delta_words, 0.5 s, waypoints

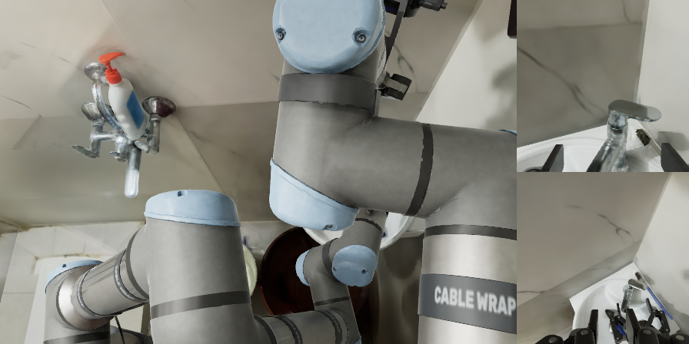R 100 467 328, 25 87 43, 87 0 -50, 28. L 199 819 347, 34 38 86, 93 -1 -37, 85. Camera 904, -11 92 37, 99 12 0

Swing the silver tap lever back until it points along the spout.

R right 0 open 1 L right 14 up 4 away 9 tipaway 1 cw 1 close 1
